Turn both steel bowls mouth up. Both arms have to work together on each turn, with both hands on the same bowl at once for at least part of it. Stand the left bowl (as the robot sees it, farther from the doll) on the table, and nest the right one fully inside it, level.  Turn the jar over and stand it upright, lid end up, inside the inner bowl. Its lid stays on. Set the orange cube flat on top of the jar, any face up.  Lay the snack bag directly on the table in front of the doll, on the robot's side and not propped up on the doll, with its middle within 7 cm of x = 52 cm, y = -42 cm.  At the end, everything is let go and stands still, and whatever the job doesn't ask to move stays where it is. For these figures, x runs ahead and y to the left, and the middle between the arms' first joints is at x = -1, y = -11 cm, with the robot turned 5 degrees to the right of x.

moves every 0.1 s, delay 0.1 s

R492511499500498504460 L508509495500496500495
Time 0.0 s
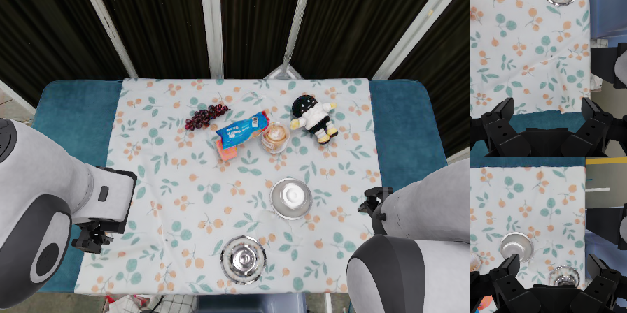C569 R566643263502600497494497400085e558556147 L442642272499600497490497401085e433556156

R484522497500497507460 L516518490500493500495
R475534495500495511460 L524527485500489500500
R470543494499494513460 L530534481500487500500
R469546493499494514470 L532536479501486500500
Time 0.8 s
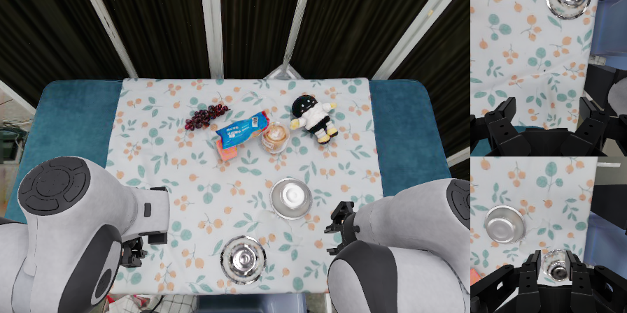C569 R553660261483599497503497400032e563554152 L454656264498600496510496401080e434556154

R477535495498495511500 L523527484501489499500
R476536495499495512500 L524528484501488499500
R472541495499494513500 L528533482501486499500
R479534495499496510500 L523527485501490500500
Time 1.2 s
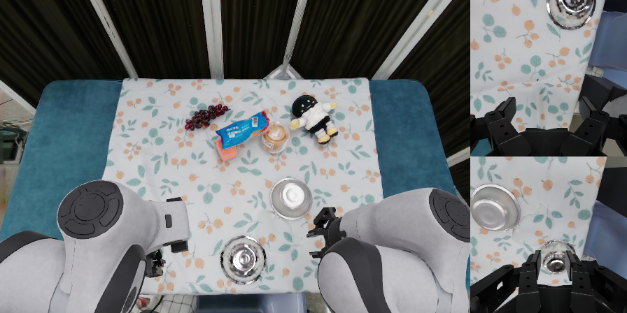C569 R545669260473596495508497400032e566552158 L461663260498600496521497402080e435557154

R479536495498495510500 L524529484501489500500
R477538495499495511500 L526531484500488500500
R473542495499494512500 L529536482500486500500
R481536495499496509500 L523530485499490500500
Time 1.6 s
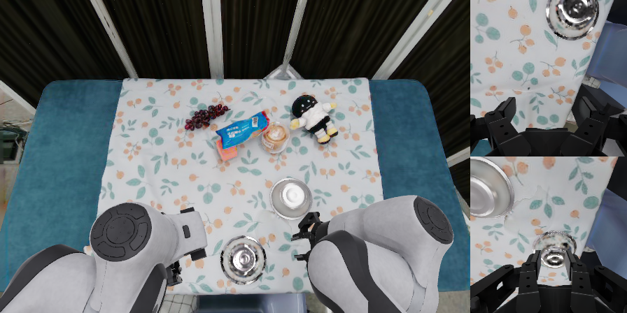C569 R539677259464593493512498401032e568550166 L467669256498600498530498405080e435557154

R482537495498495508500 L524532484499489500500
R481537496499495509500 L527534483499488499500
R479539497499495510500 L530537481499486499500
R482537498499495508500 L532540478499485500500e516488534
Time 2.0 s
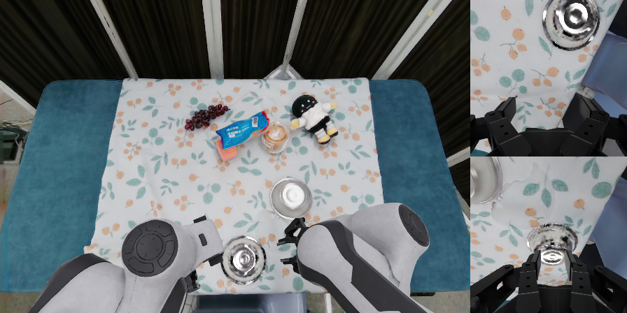C569 R532686257454588491517499401032e568548179 L474676252498600498540499408080e436555158

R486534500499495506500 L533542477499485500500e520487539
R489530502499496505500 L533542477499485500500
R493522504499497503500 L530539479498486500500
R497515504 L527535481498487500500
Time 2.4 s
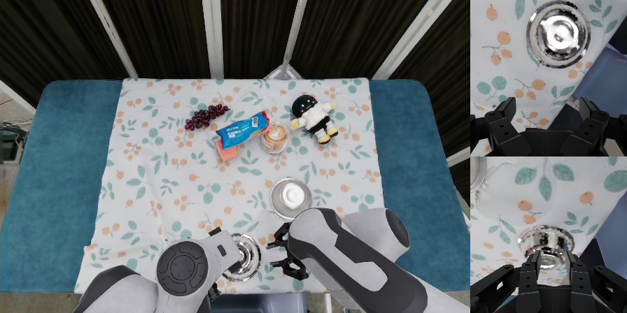C569 R526695255446584488521500402032e563548192 L484687246498600499553500415080e441552166

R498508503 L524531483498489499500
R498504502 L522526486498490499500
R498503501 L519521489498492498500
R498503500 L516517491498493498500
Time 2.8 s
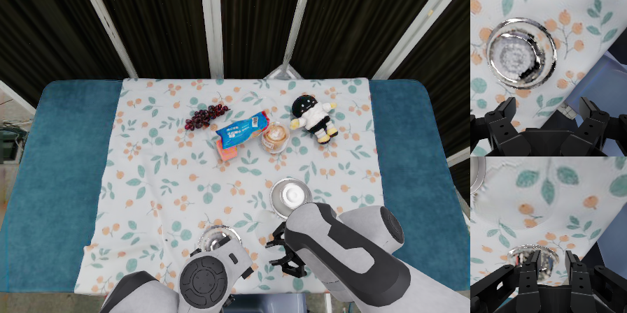C569 R526697256447584488522500403032e560549196 L489694242498600499561501420080e445550175

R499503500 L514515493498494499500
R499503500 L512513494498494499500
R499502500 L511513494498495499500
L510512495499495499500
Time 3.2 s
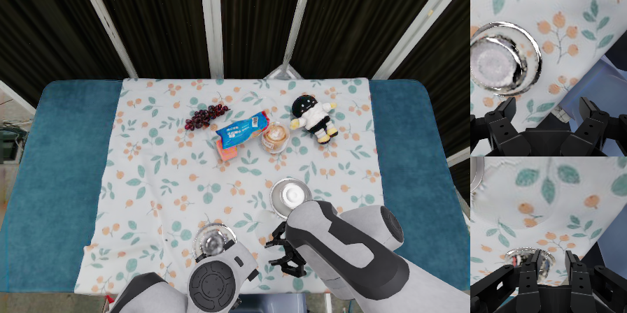C569 R526698256445583487523500403032e560549198 L492698240498600498564500424080e447549180

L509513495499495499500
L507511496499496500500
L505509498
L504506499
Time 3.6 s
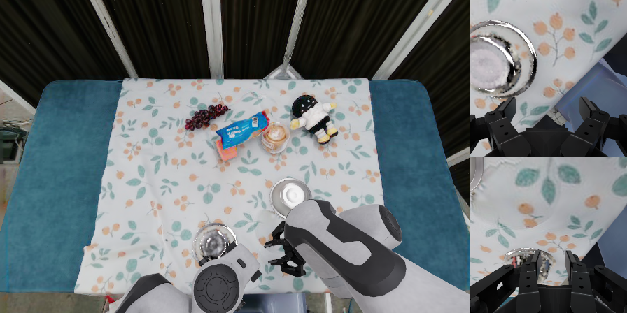C569 R525698256446583487523499403032e559549198 L494700239499600498568499426080e449549183

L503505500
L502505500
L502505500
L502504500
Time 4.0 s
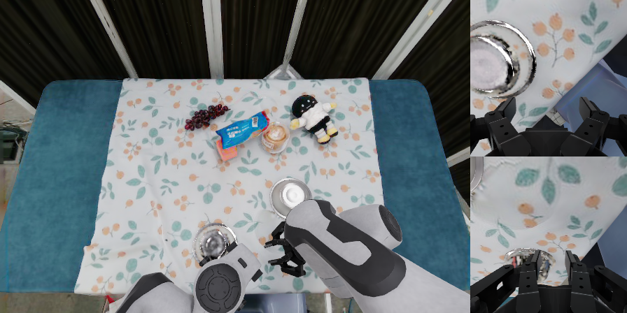C569 R525698256446583487523499403032e559549198 L495700239499600498568499427080e449549185

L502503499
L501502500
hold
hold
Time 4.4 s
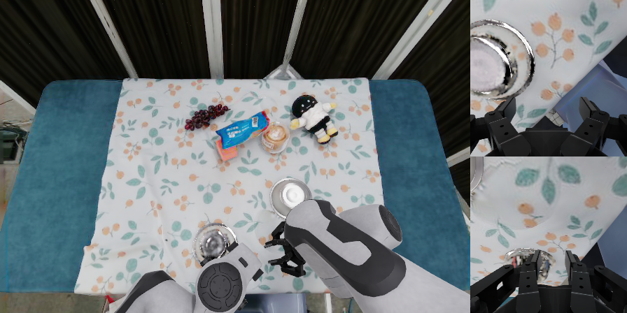C569 R525698256446583487523499403032e559549198 L495701239499600497568499427080e450549187

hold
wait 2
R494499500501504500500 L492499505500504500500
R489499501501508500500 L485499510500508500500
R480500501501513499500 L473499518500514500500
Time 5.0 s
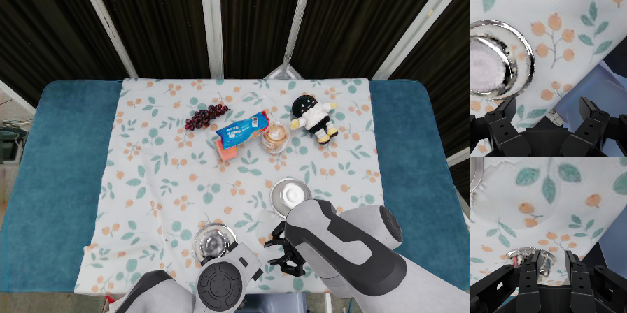C569 R525698256444582488521499402032e559549198 L495702239499600497568498426080e450549188

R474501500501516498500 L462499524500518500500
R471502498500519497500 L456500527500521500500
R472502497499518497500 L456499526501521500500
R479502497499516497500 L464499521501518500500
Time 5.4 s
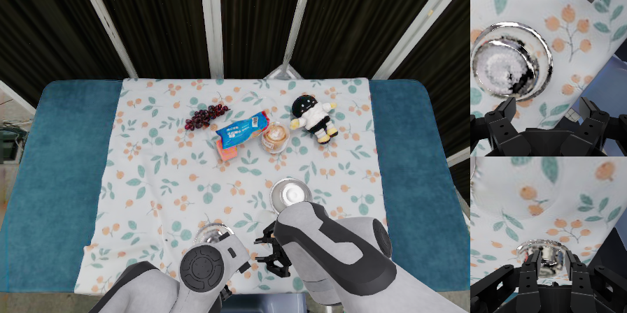C569 R516697258442581498505501400032e557549198 L486702246499600496555498417080e449549190

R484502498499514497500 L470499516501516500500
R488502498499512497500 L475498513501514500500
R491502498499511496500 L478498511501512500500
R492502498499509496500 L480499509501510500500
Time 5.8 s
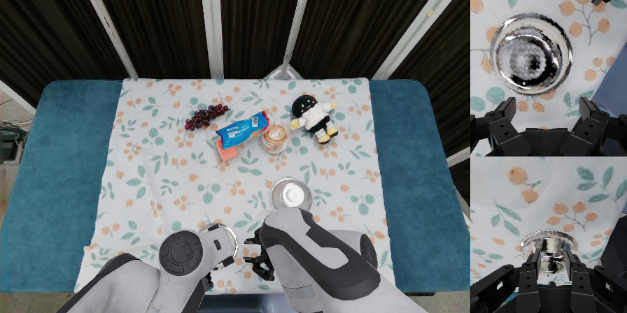C569 R510697258442581505492500400032e555549197 L479702251498600497544498410080e448549192

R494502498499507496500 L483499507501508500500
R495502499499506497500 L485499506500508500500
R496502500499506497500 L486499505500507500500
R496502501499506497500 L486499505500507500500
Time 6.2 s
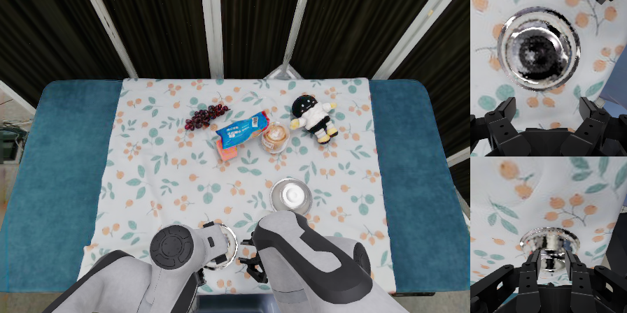C569 R507698257443581509485500401032e554549196 L475702254498600497537498407080e447549193

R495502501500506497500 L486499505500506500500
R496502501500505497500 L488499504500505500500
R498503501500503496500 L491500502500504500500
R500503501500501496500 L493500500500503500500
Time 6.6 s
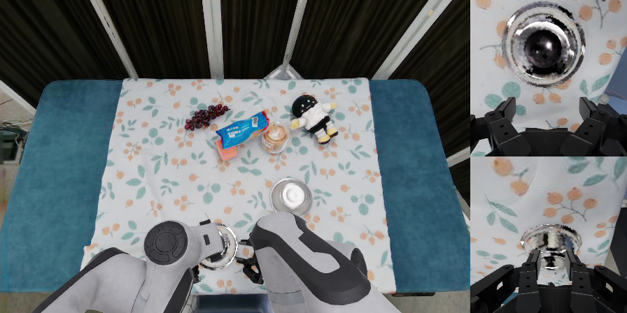C569 R506697257443581511480499402032e554549196 L472702255498600497533498406080e446549193

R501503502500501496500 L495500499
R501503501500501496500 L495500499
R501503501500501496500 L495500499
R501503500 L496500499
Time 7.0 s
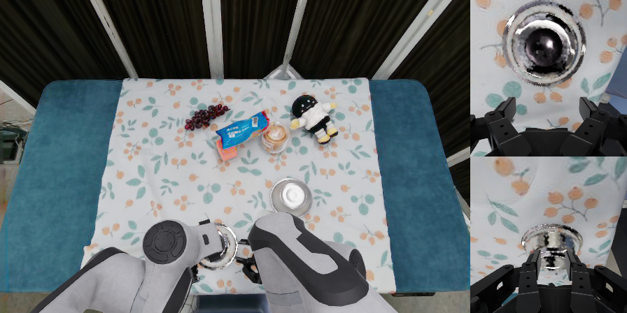C569 R506697258443582512479500402032e553549196 L472702255498600497532498405080e446549193

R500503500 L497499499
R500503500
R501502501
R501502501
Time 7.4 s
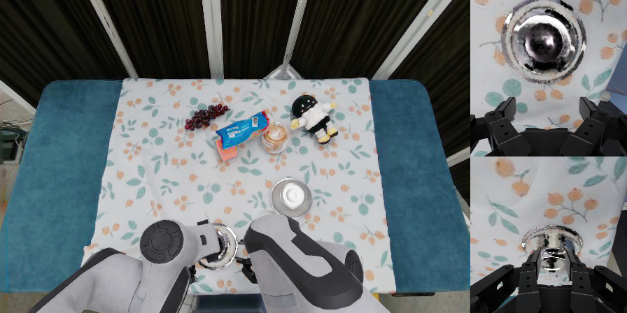C569 R506698258446583512479501402032e553549196 L471702255498600497531498405080e446549193

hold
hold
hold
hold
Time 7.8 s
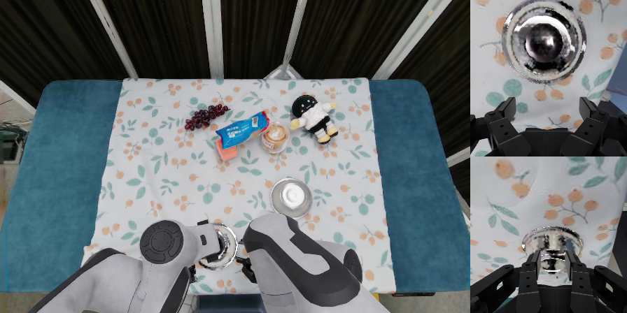C569 R506698258446583512479500402032e552549196 L471702255498600497530498405080e446549193

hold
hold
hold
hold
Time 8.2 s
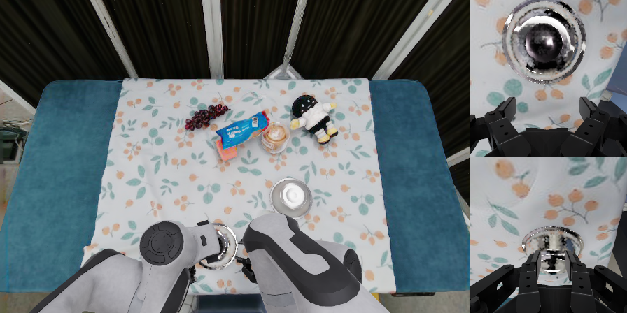C569 R506698258446583512479500402032e552550197 L471701255498600498530498405080e446549193

hold
R499511500 L500513500
R498520500 L499523500
R498525500 L499528500
R497528500 L501532500
R497526501 L504530500
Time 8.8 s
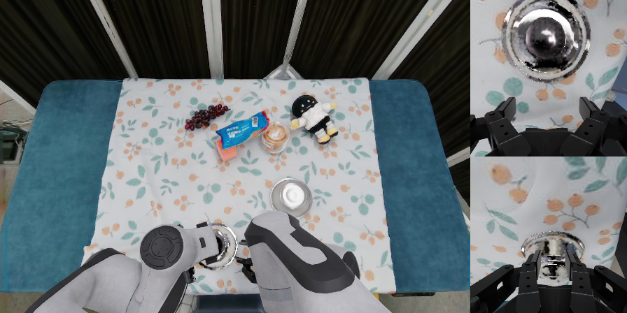C569 R506702258447584513477500403032e549551200 L469705255496600500530501405080e446549198

R497523502 L506527500498499498500
R497517503 L508522501498499497500
R498514503 L508518503498499497500
R498512503 L507517504498499498500
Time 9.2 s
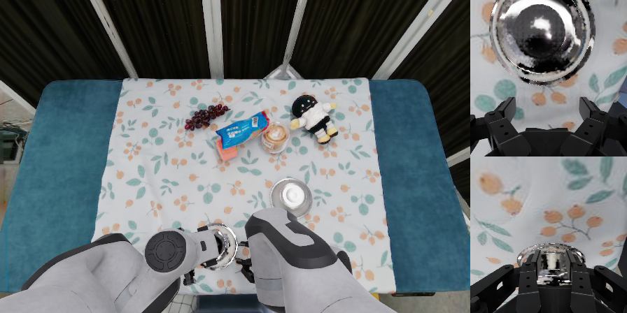C569 R506708257447584512477499403032e544553206 L469711254496600499529501404080e444550210

R498509503 L507514504498499498500
R499508503 L507513504
R499507503 L507512503
R499506503501499503500 L507511503
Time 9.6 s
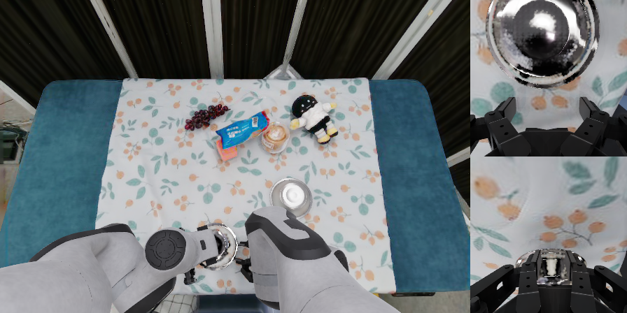C569 R506710257447584511478499403032e542554209 L469713254497600499530500405080e443552216

R499505503501499503500 L506511503
R499504503 L506510504
R500503503 L506510504
R499502503 L505509504
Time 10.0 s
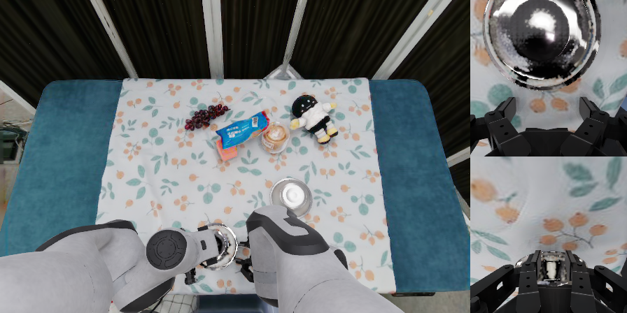C569 R506712257447584511478498403032e541555210 L469715254497600499530500405080e443553218

R499501503 L505508504
R499501503 L505507503
R500501503 L505506503
R501501502 L505506504
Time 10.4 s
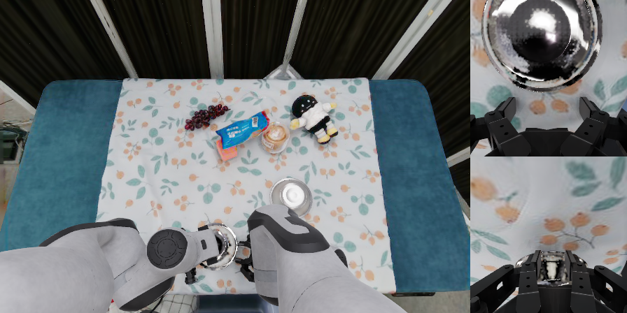C569 R505712257446583511478499402032e541555211 L469715254497600498530499405080e443553220

L504505503
L503505503
L502503501
L502502501
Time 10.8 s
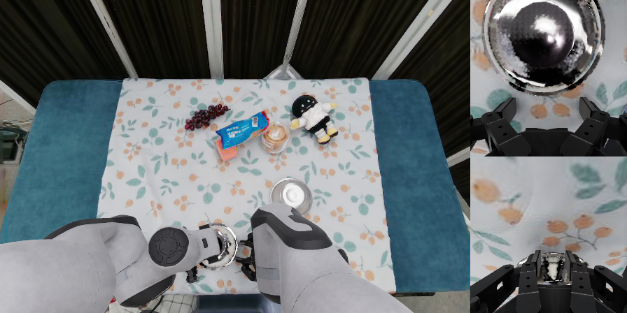C569 R506712258445583512479500402032e541556211 L470716255497600498530499405080e443554222

L502502501
L502502501
L502502501
L502502501
L502502501
L502502501
L502502501
L502502501
L502502501
R496499500 L503503500
R492499501 L503505500
R489500501 L504504500
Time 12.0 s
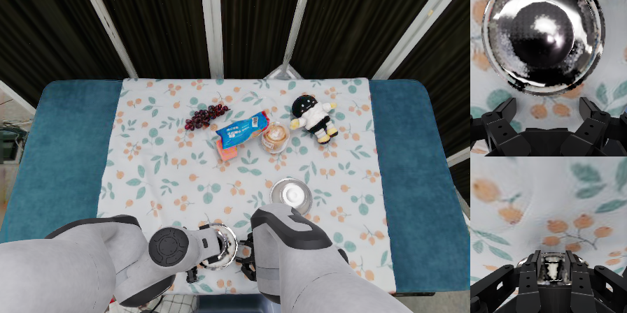C569 R505712258445583512479500402032e541556211 L470716255497600498530499405080e443554222

R487500502 L505504500
R489501501 L510504497
R492502501 L514504495
R496500500 L515500494
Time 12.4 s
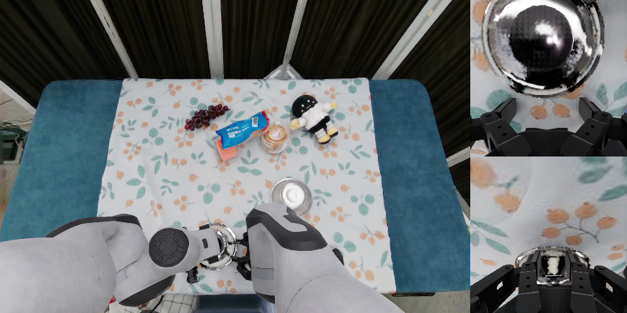C569 R502711259444582512479500402032e540556211 L470717255498600498531499405080e443554222

R500500500500500500500 L500500500500500500500
L500500500
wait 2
R499501500500500499500 L501501500
R499502500499501498500 L501501499499501500500
R498502501 L502501499
R497502501 L503501499
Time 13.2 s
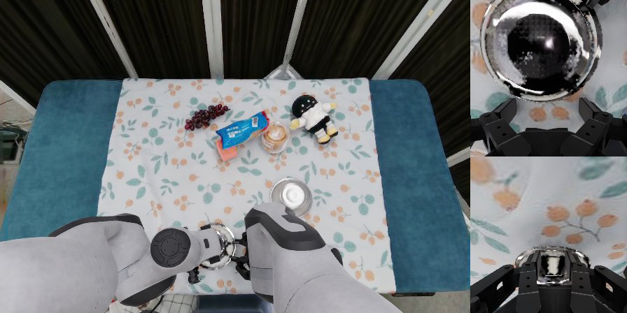C569 R502711259444582512479500402032e540556211 L471717255498600498531499405080e443555222

R496502501 L504501499
R495502501 L505501498
R494502502 L506501496
R493502502 L507501495
R493500502 L509498494
R493498502 L510496494
R494498501 L510491493
R495498501 L510486493
R495498501 L511482493500502499500
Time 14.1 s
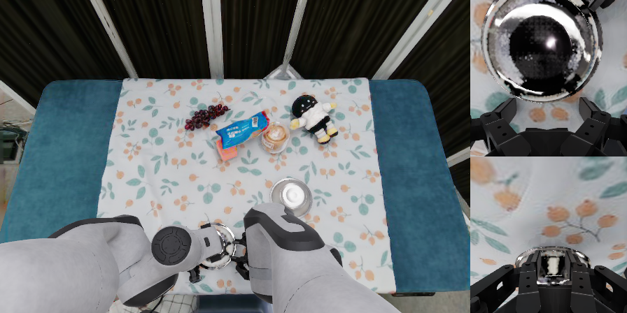C569 R502712259445582512479501402032e540556211 L471716255498600497533498406080e443554222

R494498500 L511479492500502498500
R493498500 L512476492501500496500
R491497499 L513475493501499494500
R490497499 L514473493501496492500e520489440
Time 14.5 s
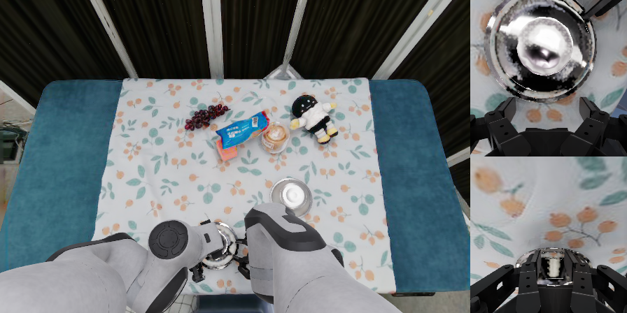C569 R504712259447584513478501402032e540556211 L474713255502600494538494408080e445552215

R489497499 L516472493500494490500e517491440
R489497498 L518472493498492488500e512492442
R490497498 L520472493496490486500
R490497498 L522472495495489484500
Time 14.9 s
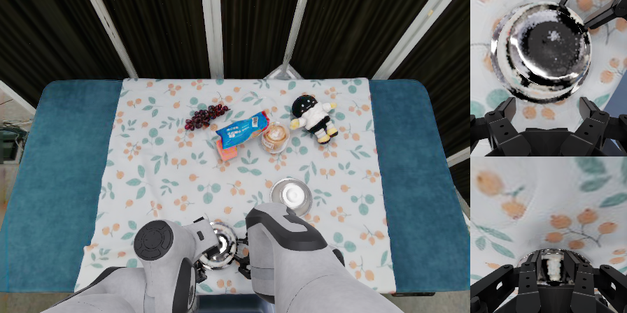C569 R505712259447584513478501403032e541556211 L476708254511599494548489413080e448550205

R491497498 L523473496494488482500
R492497497 L523474497493487481500
R493497497 L524474498492486479500
R495498497 L525473498491486479500
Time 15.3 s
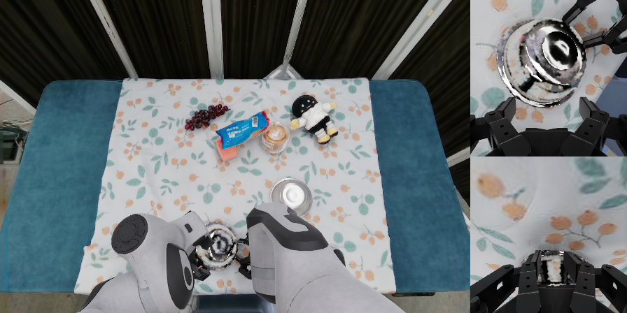C569 R505712259447584513477501403032e541556211 L478703254526596491560477423080e448549198

R496498496 L526472498490485478500
R497498496500498504500 L529470498489485478500
R499498496500498506500 L527469499489484479500
R502498497501499507500 L524469501488484480500
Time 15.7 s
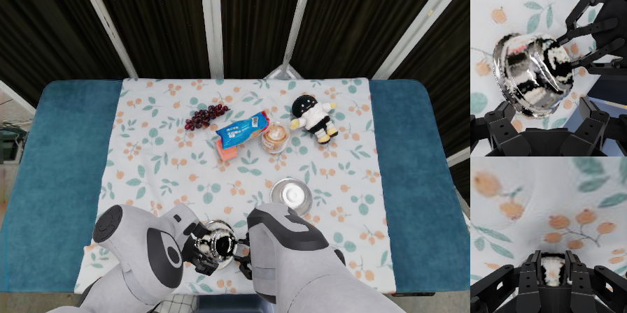C569 R504712259446583513478501403032e541556211 L485697255545588486565457437080e446549195

R505499497501499507500 L522470501488484481500
R507499497501499505500 L517475502491487485500
R507500497501499505500 L513477503491488486486
R506500497501499504500 L511479504492489487486
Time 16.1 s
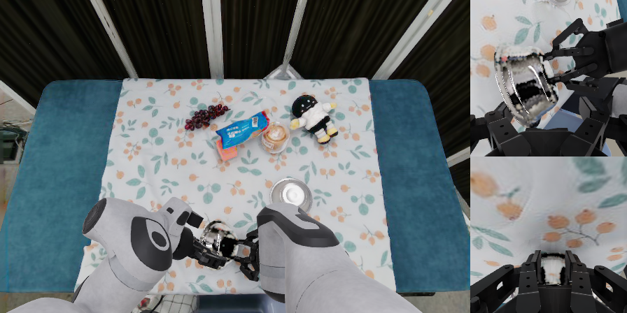C569 R504711259441579513478500402032e542556212 L490691255560578483565440453078e445548195

R505500497501499504500 L510480505492490487490
R505500497501499503500 L509483505494492489500
R505500497501499503500 L509485505493492488484
R506500497500500504500 L509486506491491487484
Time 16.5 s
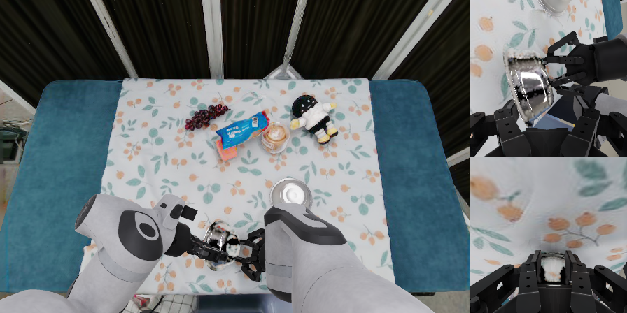C569 R505711259438577514478500402032e542556212 L491688257567573482564432463066e444548196

R506500497500500504500 L509486506489490486488
R506500497501500504500 L509488507487489484484
R506500497501499504500 L510489506485488483486
R505500497501499503500 L509491505489491486460
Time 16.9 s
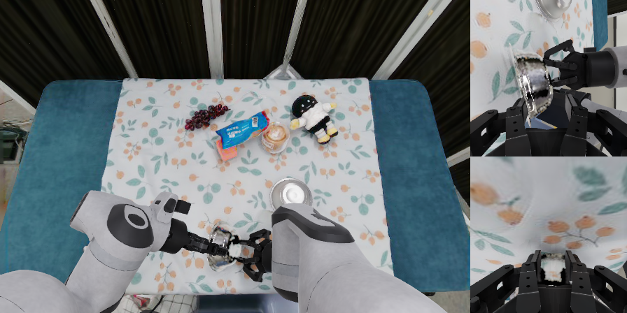C569 R506711258435575515478500403032e543556213 L492686258575563480560423479041e442549202

R504500497 L508492504494494489463
R503500497 L508491504498496492464
R502500497 L509489503500497493474
R502500497 L508488503502498494484
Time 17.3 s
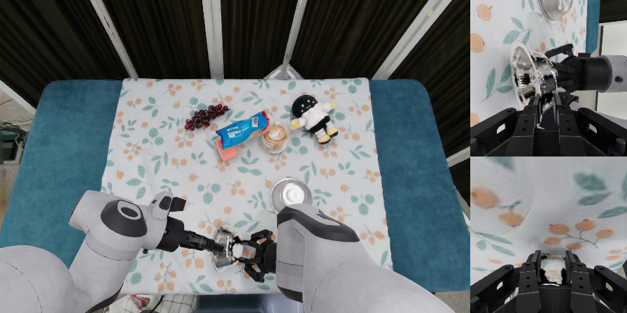C569 R506711258434574516478501403032e544556214 L493686259580556479555417489013e440550208

R502500498 L504493501502498497490
R502500498 L503495500502498497493
L503495499502498497493
L503495498502499498493
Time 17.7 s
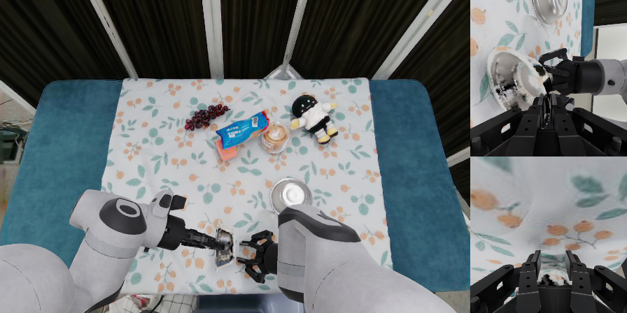C569 R507711258434573515478501402032e544556214 L494685260582554481553416490007e440550208

L502495497
L501495498
L501495499
L500496499
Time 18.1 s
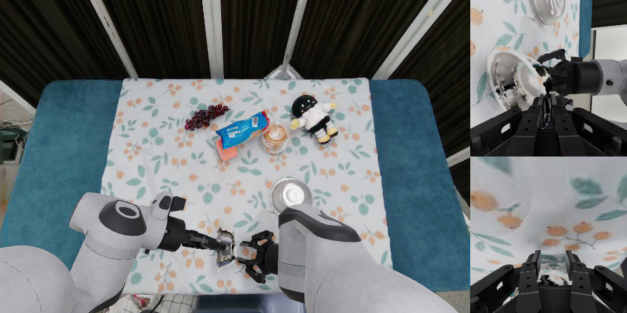C569 R507712258434573515479500402032e544556214 L494684259583553482552415490007e440550208

L500498499
hold
hold
hold
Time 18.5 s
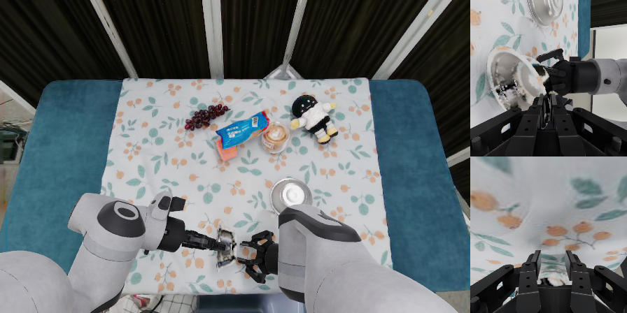C569 R507712258434573515479500402032e544556214 L494683259583553482552415489007e440549206

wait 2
R505487499 L499499501500500504493
R511475498 L498498502500500509493
R520463500 L497497503501500514493
R526455504 L495498503501501519493
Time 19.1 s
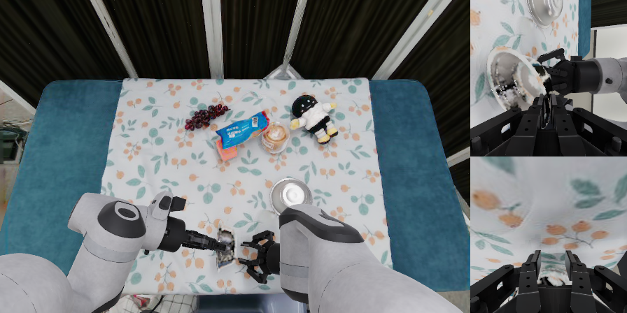C569 R508711257433573514480500402032e545555213 L494683259582554482552416489007e441549205

R529452505500503499500 L493498502501501522493
R531459514500504498500 L492499501501501523493
R532468521500504497500 L490499502501501523493
R534477528500505496500 L489500503501501523493
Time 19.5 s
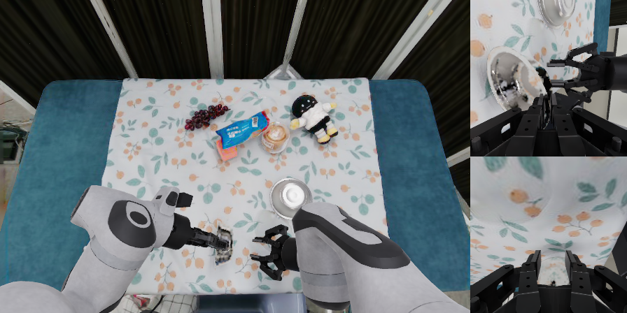C569 R517699260434574513481500402032e556550201 L494682260572567482566426488007e444548196

R525487522499504496500 L490501503501501518493
R526491526499504495500 L490501505502500517493
R526493530498503495500 L490502506502500518493
R531492537498504494500 L489503508502500521493
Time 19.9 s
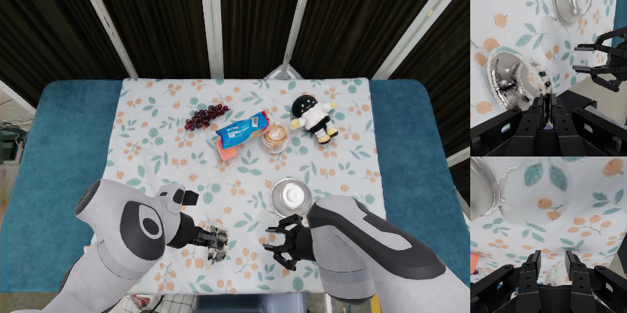C569 R525695266436576514479500402032e560549197 L492681260561577482576437487007e446549189

R524494532499504495500 L492502507502500517493
R526496533499504495500 L492501510502500517493
R527498534498503495500 L491502512503500517493
R531498538497503494500 L489502515503500519493
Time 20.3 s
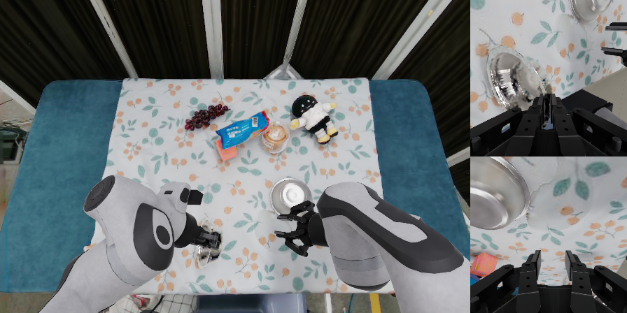C569 R532692274439577515477501403032e562549197 L490682260550584481584447487007e448549186

R524499532498503496500 L492501514503500515493
R526501532498503496500 L492501516503500516493
R528503531497502497500 L489502517503500517493
R534503533497502496500 L487503519503500519493
